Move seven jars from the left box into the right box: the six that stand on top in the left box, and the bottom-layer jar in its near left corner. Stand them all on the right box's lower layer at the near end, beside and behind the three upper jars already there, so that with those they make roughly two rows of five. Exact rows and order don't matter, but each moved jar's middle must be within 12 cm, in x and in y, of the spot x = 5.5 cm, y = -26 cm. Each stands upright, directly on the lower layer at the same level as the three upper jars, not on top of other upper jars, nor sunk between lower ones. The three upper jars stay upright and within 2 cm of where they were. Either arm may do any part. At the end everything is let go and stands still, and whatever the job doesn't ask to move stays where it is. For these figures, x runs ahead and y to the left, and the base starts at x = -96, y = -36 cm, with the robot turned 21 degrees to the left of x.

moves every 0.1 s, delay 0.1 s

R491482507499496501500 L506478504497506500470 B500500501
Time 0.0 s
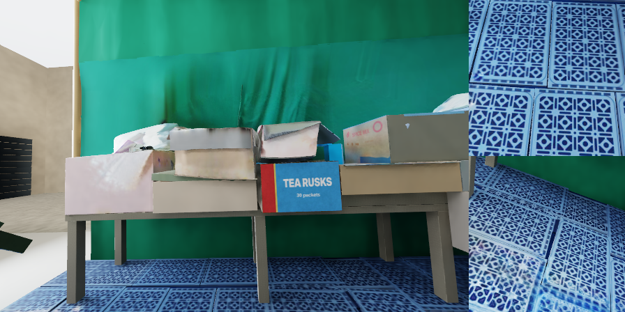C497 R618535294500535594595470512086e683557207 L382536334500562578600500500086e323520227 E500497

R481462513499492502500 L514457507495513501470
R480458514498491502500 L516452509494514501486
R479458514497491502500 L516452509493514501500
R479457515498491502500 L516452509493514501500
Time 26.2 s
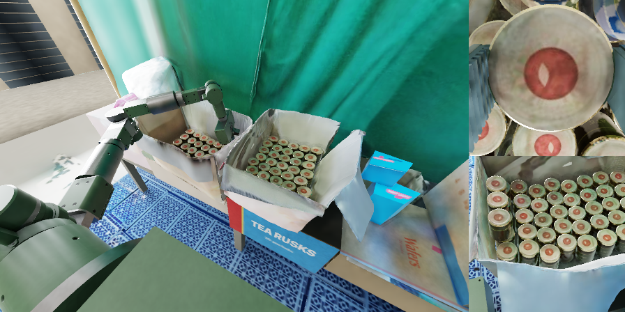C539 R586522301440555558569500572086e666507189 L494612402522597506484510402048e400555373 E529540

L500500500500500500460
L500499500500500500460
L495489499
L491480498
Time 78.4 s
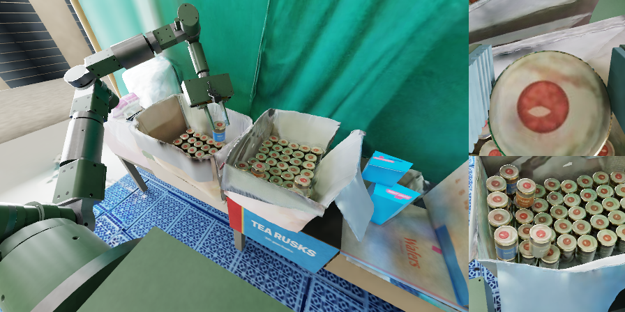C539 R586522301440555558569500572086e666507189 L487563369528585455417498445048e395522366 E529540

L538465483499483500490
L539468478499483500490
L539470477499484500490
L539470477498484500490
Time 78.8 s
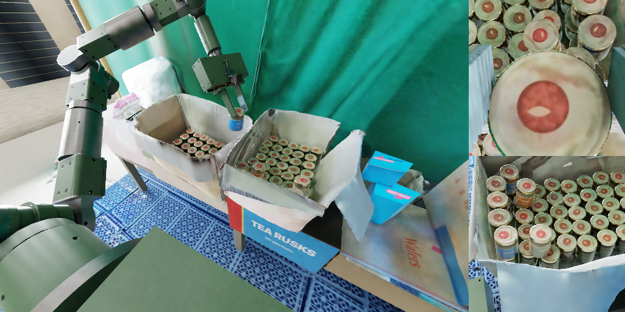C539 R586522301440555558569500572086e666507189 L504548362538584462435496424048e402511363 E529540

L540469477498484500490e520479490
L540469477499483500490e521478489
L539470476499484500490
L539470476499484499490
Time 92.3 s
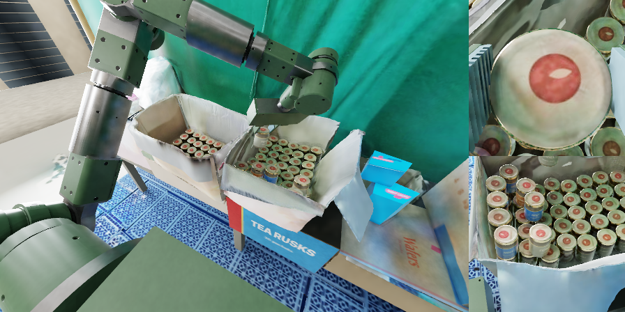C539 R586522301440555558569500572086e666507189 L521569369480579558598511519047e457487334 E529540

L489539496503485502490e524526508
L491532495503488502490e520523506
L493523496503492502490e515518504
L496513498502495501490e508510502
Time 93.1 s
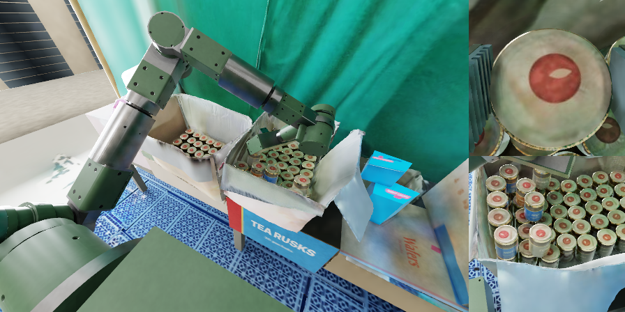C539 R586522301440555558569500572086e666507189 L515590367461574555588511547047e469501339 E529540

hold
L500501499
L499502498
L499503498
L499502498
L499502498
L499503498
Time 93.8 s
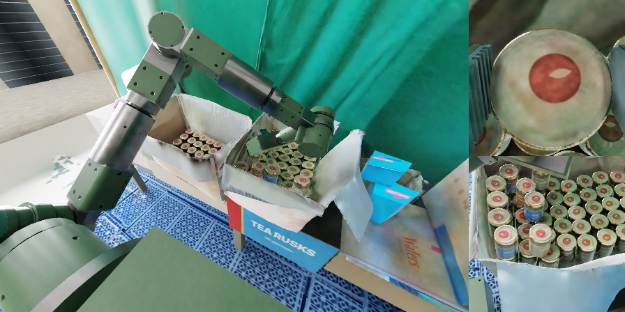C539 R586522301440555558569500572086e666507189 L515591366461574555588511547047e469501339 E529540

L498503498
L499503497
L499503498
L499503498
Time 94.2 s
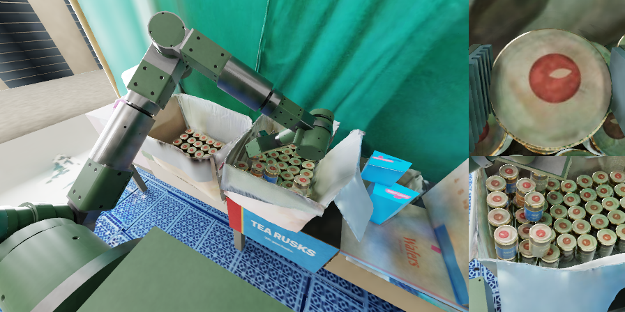C539 R586522301440555558569500572086e666507189 L514592365461574555588511547047e469501339 E529540

L499502498
L499502498
L499503497
L499502498
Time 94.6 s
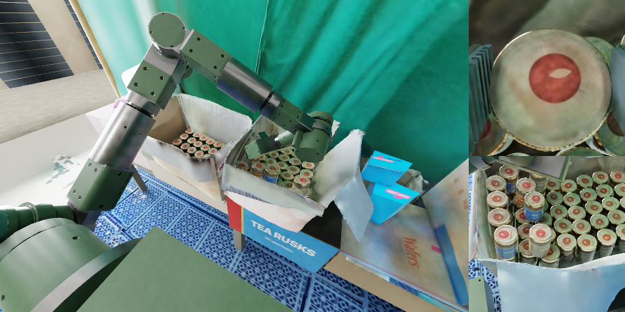C539 R586522301440555558569500572086e666507189 L514593364461574555588511547047e470501339 E529540

L499502499
L499503500
L500504500
L500504500
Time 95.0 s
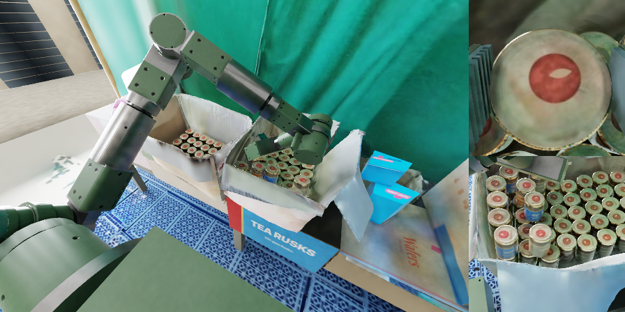C539 R586522301440555558569500572086e666507189 L513594364462574555588511547047e470502339 E529540

L499504500
L500504499
L500503499
L500503500
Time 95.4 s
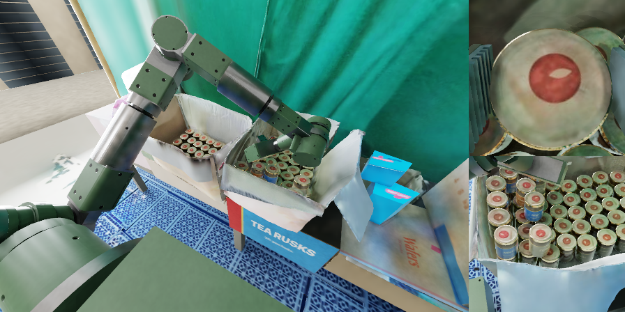C539 R586522301440555558569500572086e666507189 L513595364462574555588511547047e470502339 E529540

L500504500
L500500500
L500500500
hold
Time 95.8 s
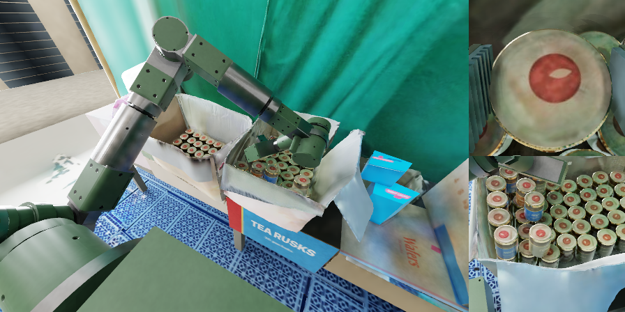C539 R586522301440555558569500572086e666507189 L513595364461573556588511547047e470503339 E529540

hold
L500501499500500500514
L500501499500500500510
L502491499500500500505
L504480499
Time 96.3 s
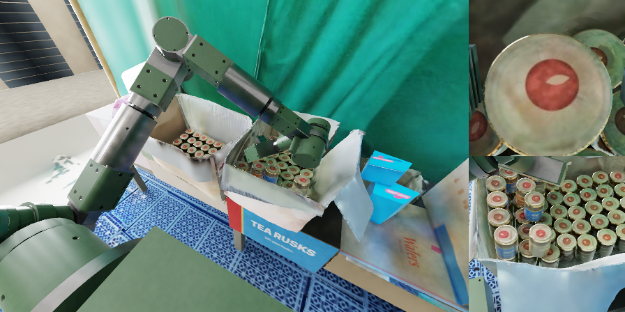C539 R586522301440555558569500572086e666507189 L513596364461573556588511547060e470503339 E529540

L510470500501495499500
L514464500501491498500
L525468506502487497500
L534473512503483497500
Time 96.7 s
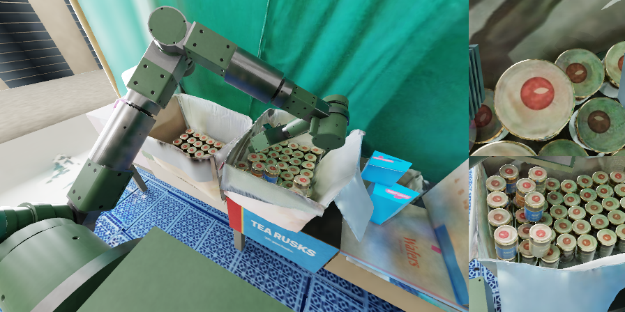C539 R586522301440555558569500572086e666507189 L517585364458574553584509553058e471500336 E529540

L512472516503483497500
L488471517503483497500
L474471517503483497500
L467474514503483497500e478489513
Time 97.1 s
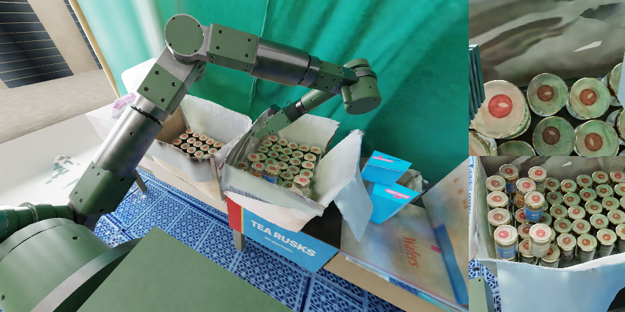C539 R586522301440555558569500572086e666507189 L522572370449574544569503573058e478503331 E529540

L480486508502491498500e486495510
L495497502
hold
hold
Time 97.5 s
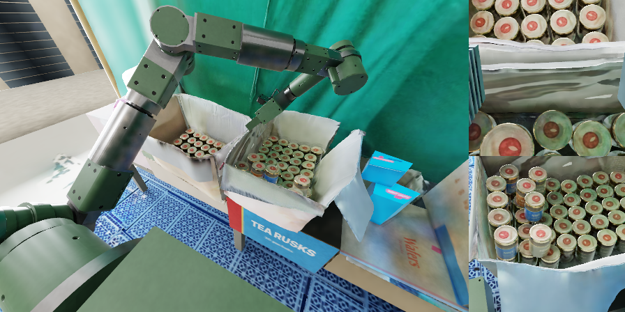C539 R586522301440555558569500572086e666507189 L513565374445574539557499582058e472500335 E529540

hold
L497501504500499500500e499500501
L489506515502496500500e495499504
L477512529504493499500e489496508
L462517542506491499500e481494512
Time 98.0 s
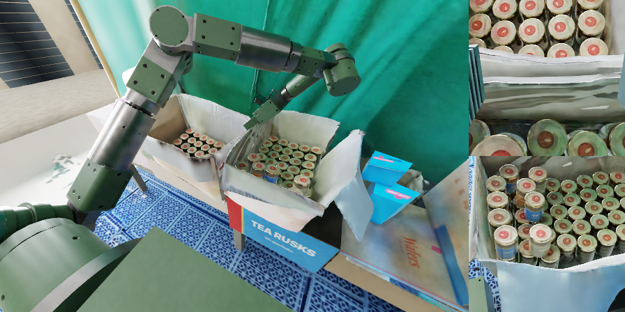C539 R586522301440555558569500572086e666507189 L509567379444573538554497584058e470499336 E529540

L448521550507488499500e476493514
L434526553506485498500e472493516
L421530551505484498500e468493517
L410533545504482499500e467494517
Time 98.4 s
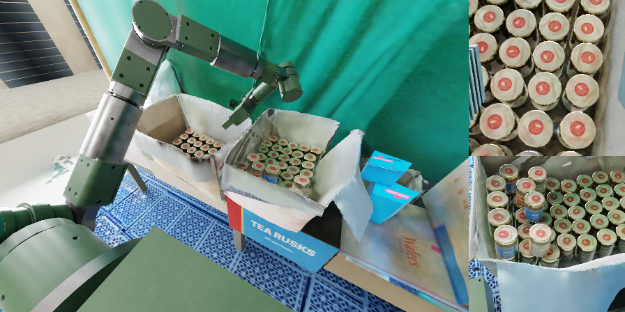C539 R586522301440555558569500572086e666507189 L489576397439571535539489591058e462497341 E529540

L403535535504481499500e466496517
L401537523503481498500e465497516
L405536511501482498500e467498514
L415532502500484498500e470499512
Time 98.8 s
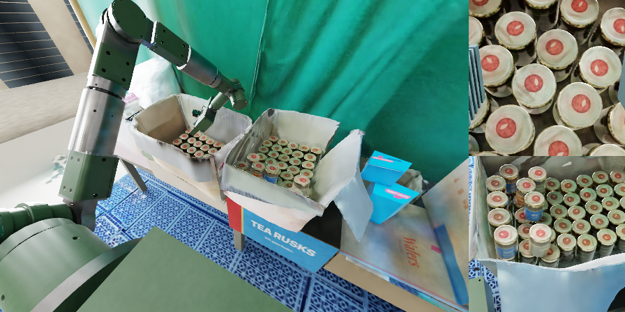C539 R586522301440555558569500572086e666507189 L442594413432571519509482598058e446495349 E529540

L429527495500486498500e475500509
L448521492500489498500e481500507
L470512494500494499500e488500504
L490504497e496500501
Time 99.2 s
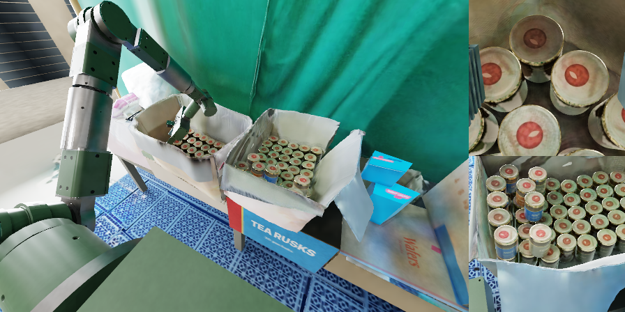C539 R585522301440555558569500572086e666507189 L415604410432573506490482598058e436495352 E529540

hold
hold
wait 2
L487515502e495506506
L462544503500500498500e484517517
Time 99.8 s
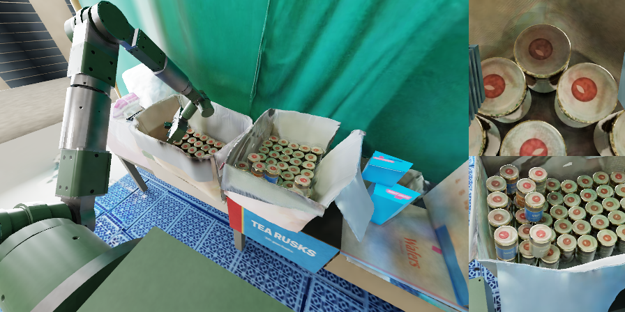C539 R586522301440555558569500572086e666507189 L413606410432573506489482598058e434496353 E529540

L458549499e481519518
L479524497e491510509
L497505499
hold
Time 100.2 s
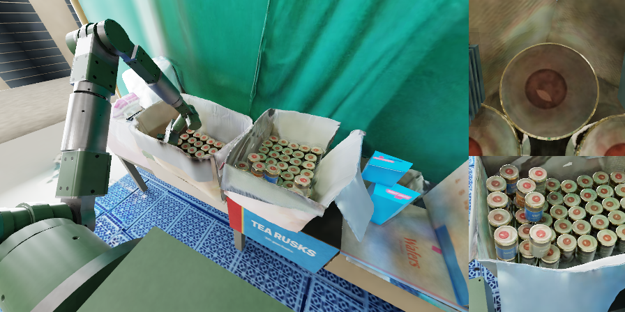C539 R586522301440555558569500572086e666507189 L400620410433574505488483598058e430501358 E529540

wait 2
L499501500
L498503500
L498503501e519500496
L498503501e525500495
L499502501500501501500
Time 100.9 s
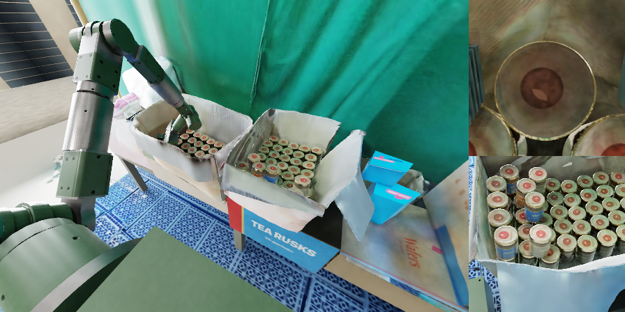C539 R586522301440555558569500572086e666507189 L400620411433574506488482598058e433501357 E529540

L499503500
L498503500
L498503501e520502496
L499504501e526503495
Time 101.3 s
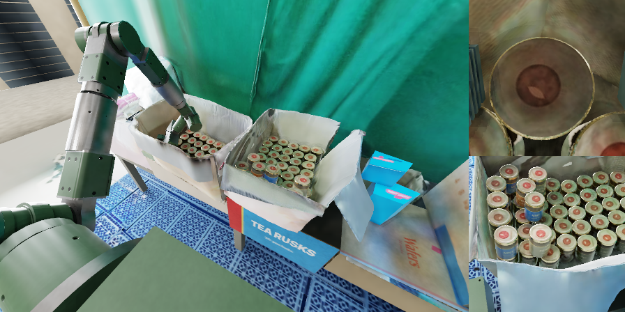C539 R585522301440555558569500572086e666507189 L400622411433574506489482598058e437502357 E529540

hold
L499502501
L498502502
L499502502e515504497
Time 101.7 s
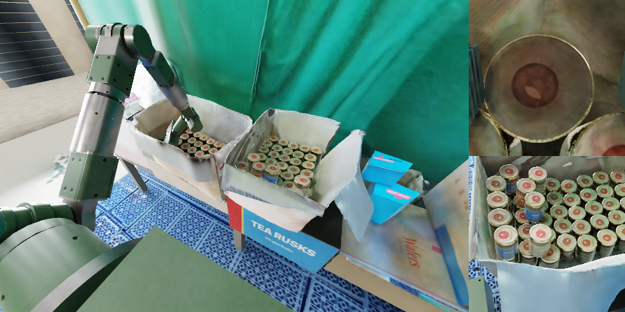C539 R586522301440555558569500572086e666507189 L400622411433574506489482598058e443503356 E529540

L498503502e519505496
L499502502
hold
hold
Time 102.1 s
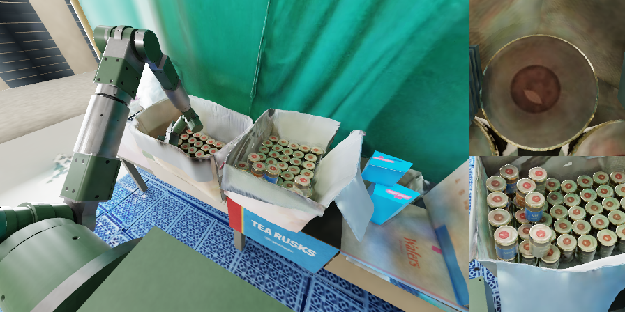C539 R586522301440555558569500572086e666507189 L399624412433574506489482598058e447505356 E529540

hold
hold
L500500500500500500460
L500500500500500500460
L500500500500500500460
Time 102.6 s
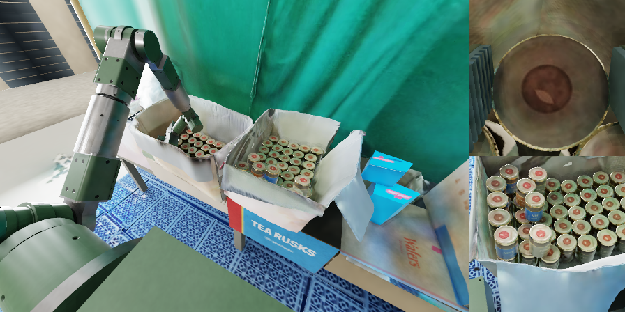C539 R586522301440555558569500572086e666507189 L399624412433574506489482598048e447505356 E529540

L500500500500500500460
L500500500500500500460
L499489499
L498479498
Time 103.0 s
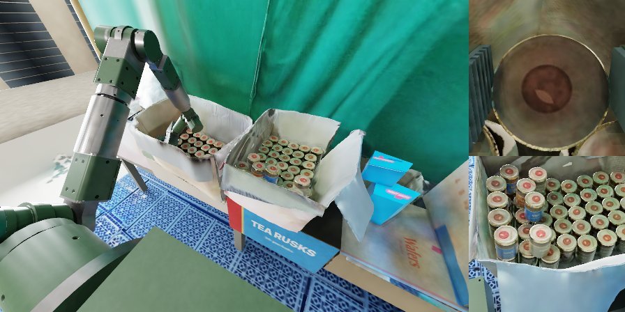C539 R586522301440555558569500572086e666507189 L399624412433574506489482598048e447505356 E529540

L499468495
L501460494e499472479
L514457490e506471474
L526457486
